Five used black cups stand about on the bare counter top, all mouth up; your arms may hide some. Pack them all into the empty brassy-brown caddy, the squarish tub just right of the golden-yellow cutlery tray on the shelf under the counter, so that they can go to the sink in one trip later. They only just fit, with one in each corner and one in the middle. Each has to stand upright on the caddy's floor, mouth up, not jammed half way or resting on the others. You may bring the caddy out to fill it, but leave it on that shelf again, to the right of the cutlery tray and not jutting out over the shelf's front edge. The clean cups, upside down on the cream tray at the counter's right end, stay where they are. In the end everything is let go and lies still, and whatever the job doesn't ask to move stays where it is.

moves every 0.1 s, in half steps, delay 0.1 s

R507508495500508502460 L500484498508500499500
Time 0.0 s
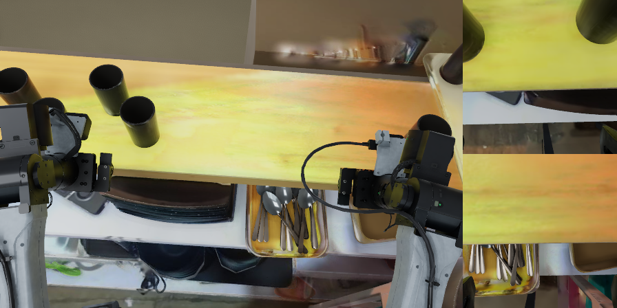C563 R573662315505588548600499491098 L435661324505587548600499491098

R517516489500516502460 L499468496516500499500
R529528477499530504460 L501438492530500497500
R540532469501542506473 L504412487542500495500
R533520477503536506482 L507422491538502496500
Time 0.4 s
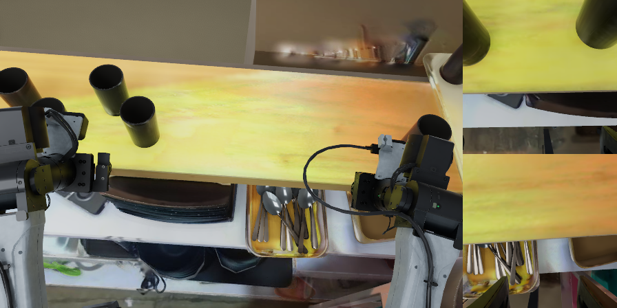C563 R575666313507589546599501483043 L435657324504584554600500492098

R535522476505540505495 L532428509542506495500
R539526478507544505500 L553440530546510495500
R542534473505546505500 L574458545545512493500
R543528475505544505500 L577470552543510491500
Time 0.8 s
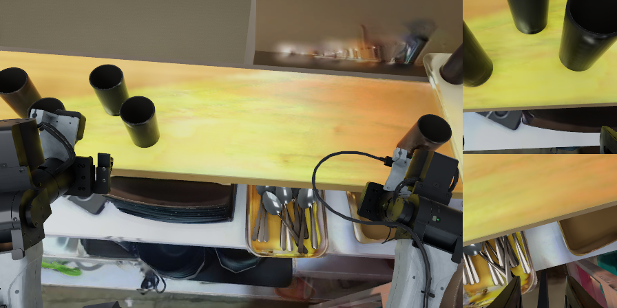C563 R580672308513589544593504464033 L440649324508572569599501488098

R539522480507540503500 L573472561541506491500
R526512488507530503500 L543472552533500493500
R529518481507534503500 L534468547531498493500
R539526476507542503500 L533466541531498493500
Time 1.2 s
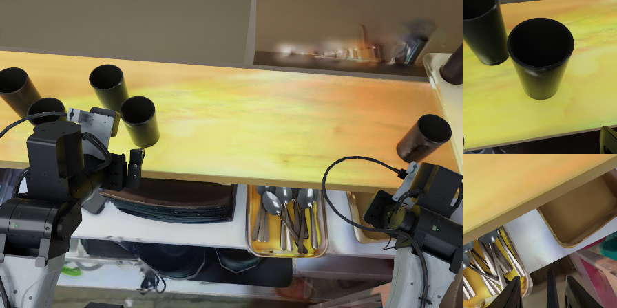C563 R585676305518589542585507448033 L452650330516562577598500479098

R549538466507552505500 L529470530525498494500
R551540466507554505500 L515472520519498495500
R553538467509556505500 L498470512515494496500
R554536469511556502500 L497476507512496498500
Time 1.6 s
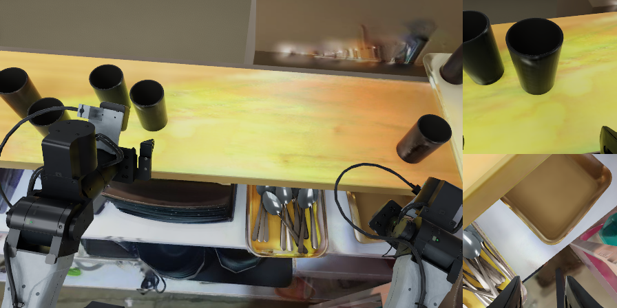C563 R592683300525589538570510429033 L456648334518555581598500479098

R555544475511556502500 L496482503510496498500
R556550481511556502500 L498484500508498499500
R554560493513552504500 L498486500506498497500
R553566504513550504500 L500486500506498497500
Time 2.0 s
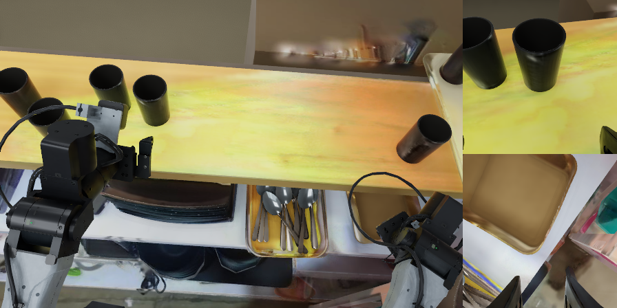C563 R599692295531589532548515413033 L456648335517554583598500479098

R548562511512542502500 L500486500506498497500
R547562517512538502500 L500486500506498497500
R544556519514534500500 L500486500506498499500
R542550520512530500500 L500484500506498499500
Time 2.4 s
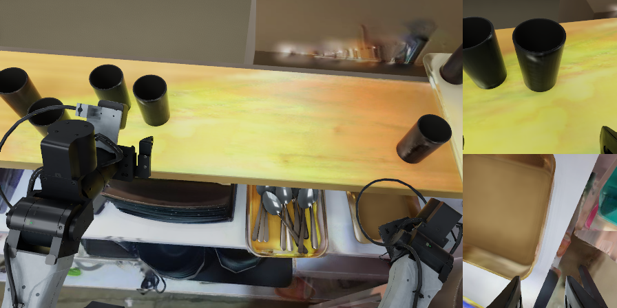C563 R604704296533590529529519406033 L456648335517554583598500480098

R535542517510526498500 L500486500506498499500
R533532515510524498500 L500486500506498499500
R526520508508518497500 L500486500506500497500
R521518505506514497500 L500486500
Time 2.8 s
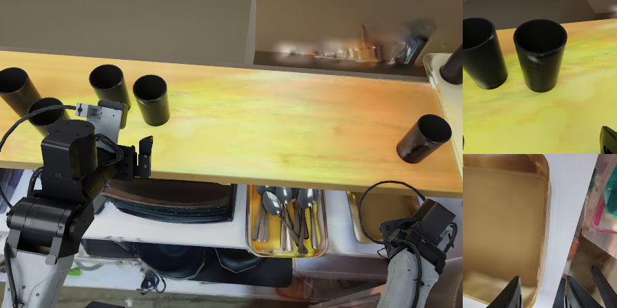C563 R608711298535589529519524405033 L456647335517554583598500480098

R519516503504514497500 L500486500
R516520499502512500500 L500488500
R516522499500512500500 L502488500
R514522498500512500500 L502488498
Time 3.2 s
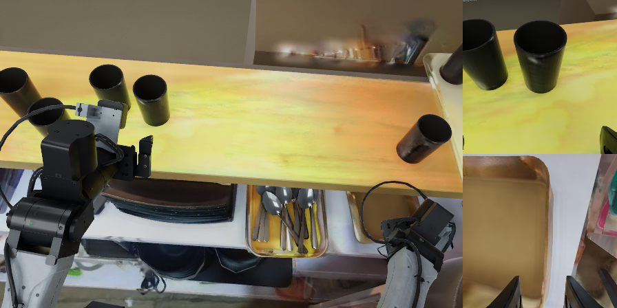C563 R610713300537588530515527405033 L456647335517553583598500480098

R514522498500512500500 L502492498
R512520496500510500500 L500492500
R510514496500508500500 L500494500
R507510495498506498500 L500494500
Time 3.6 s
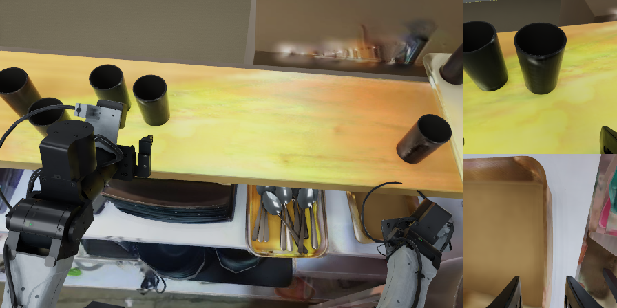C563 R611716300537588530511528405033 L456647335517552583598500480098

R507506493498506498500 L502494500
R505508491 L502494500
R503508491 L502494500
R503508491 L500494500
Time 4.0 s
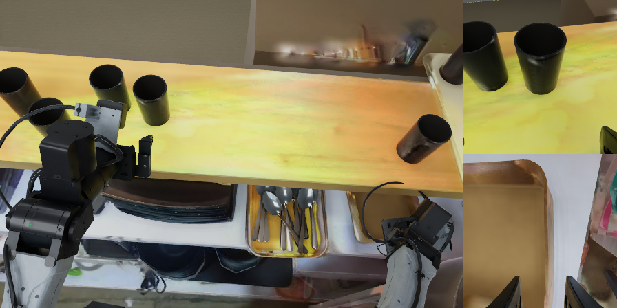C563 R612716301538587530510528405033 L456647335517552584598500480098

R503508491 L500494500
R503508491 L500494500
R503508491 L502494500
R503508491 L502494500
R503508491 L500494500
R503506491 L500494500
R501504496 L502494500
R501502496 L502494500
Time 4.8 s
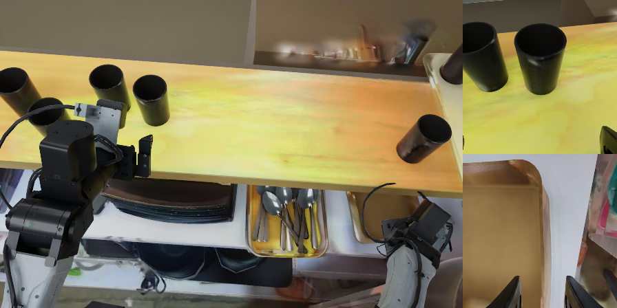C563 R612717300539588529509527404033 L456646335517552584598500480098

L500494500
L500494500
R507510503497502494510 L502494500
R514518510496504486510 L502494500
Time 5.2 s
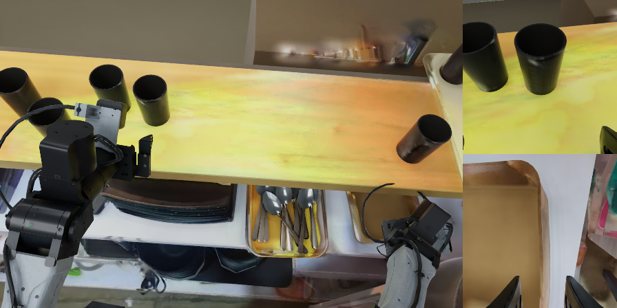C563 R612717300539588528509527404034 L456646335517552584598500480098

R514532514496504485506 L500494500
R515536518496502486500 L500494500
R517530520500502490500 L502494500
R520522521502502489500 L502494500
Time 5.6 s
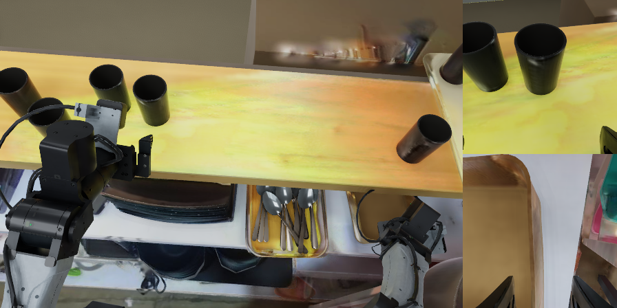C563 R613723300543587524508523403042 L456646335517552584598500480098

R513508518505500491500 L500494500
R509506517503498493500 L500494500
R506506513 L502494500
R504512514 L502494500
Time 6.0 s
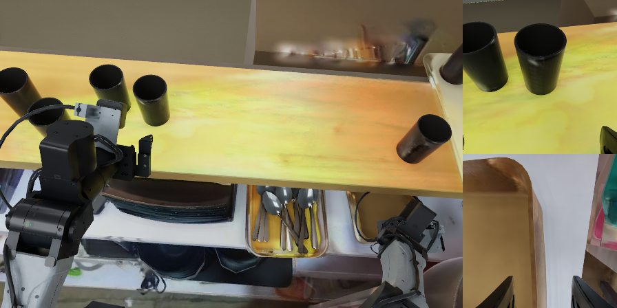C563 R616726302546586524508523403042 L456646335517552584598500480098

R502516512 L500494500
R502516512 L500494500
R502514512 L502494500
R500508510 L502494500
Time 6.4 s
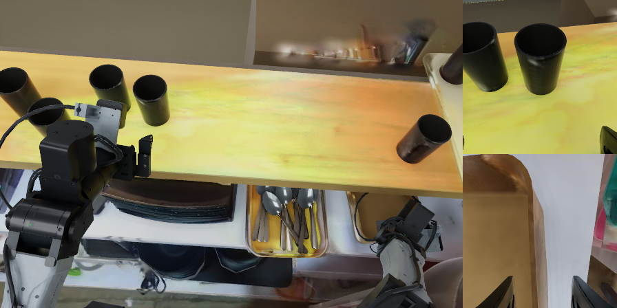C563 R616729302546586524508523403042 L456646335517552584598500480098

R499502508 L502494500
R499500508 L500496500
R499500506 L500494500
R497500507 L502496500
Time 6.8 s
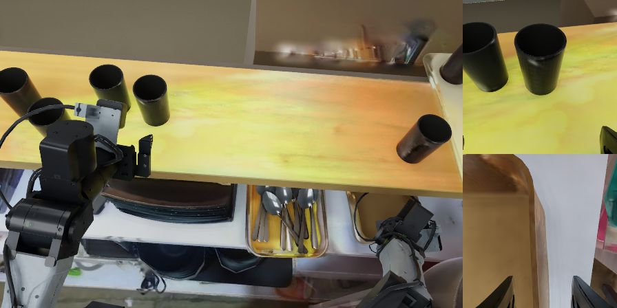C563 R617729303546585524508524403042 L456646335517552584598500480098

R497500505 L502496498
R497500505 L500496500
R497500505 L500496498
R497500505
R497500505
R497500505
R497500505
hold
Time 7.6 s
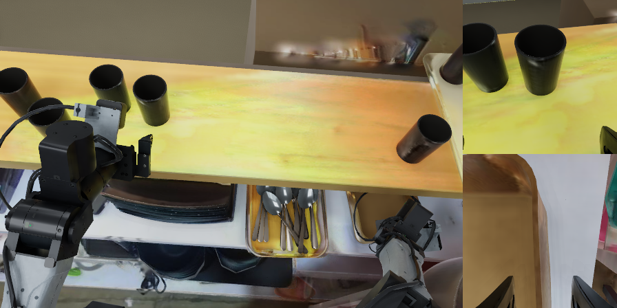C563 R617729303546585525508524403042 L456646335517552584598500480098

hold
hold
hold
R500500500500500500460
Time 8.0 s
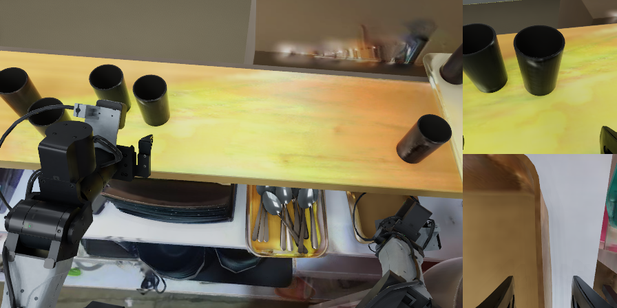C563 R616729304546585525509523403042 L456646335517551584598500480098

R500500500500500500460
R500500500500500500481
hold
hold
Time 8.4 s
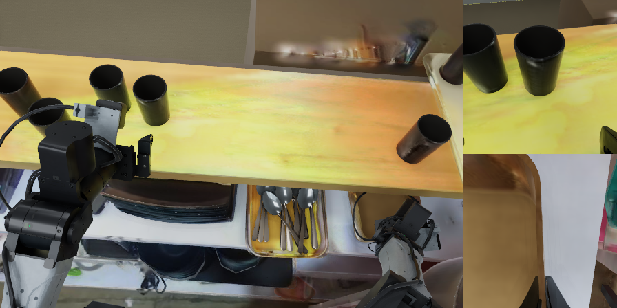C563 R616730303546585524509523403004 L456646335517551584598500480098

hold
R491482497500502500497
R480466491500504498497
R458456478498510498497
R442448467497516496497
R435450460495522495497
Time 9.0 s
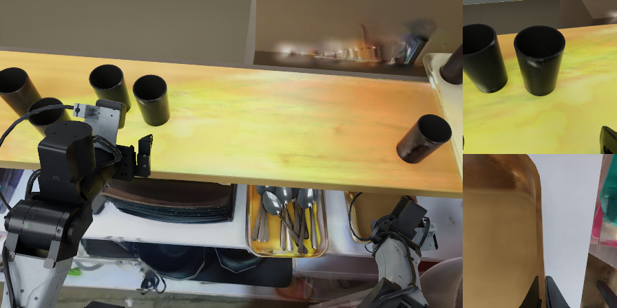C563 R612727302546586522508521403004 L456646335517551584598500480098

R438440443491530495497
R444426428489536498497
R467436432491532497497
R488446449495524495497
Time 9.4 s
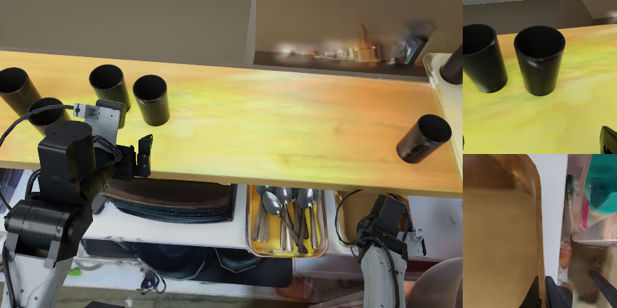C563 R600719296548586515501517401004 L456646335517551584598500480098

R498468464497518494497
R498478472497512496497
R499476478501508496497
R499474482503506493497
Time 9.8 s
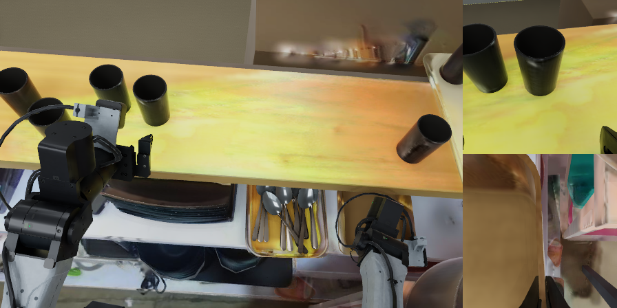C563 R598716290549587508494513401004 L456646335517551584598500480098

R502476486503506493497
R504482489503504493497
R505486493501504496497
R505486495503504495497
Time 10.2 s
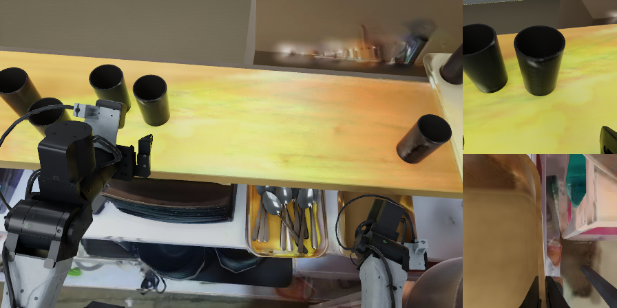C563 R598715289549587508493513401004 L456646335517551584598500480098

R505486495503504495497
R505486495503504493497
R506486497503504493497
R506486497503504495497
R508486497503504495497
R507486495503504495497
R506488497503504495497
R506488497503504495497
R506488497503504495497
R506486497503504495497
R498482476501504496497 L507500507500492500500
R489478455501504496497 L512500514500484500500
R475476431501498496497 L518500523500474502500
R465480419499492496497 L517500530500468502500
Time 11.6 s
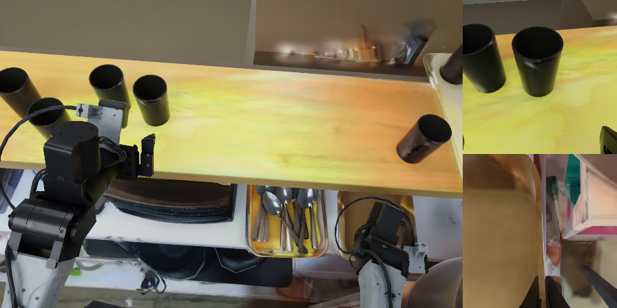C563 R596713286550586510493515401004 L458646335516552584598499482098

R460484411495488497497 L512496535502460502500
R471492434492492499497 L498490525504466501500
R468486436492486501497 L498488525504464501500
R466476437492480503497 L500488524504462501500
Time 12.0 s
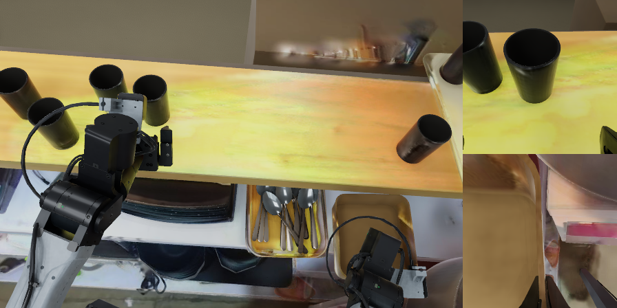C563 R591710275552584514499517402004 L462647339505553585600500494098

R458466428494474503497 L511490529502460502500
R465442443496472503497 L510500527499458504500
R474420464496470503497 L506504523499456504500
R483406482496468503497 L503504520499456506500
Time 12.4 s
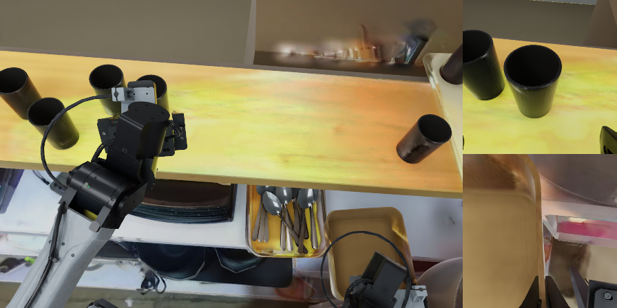C563 R587705265551584517507516401004 L467645344493551586600498510098

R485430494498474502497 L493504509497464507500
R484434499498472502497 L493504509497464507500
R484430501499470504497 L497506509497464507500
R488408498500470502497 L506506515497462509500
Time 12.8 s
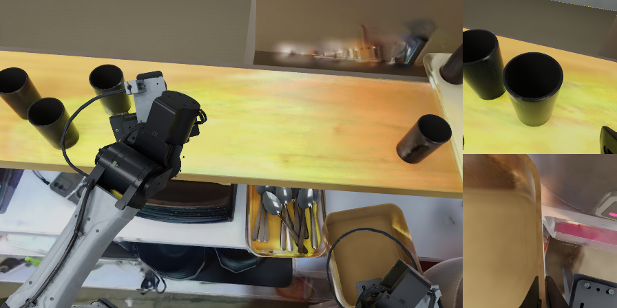C563 R585693263548585520516513402004 L469645348480551584597497525098

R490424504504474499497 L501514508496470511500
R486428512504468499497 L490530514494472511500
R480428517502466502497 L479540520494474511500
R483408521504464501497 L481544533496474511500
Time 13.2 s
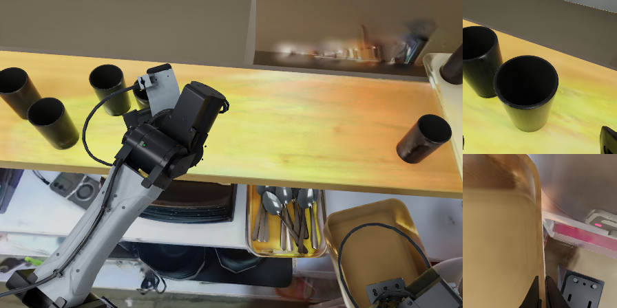C563 R585681261547585522524512404004 L472647352470551580593496537098

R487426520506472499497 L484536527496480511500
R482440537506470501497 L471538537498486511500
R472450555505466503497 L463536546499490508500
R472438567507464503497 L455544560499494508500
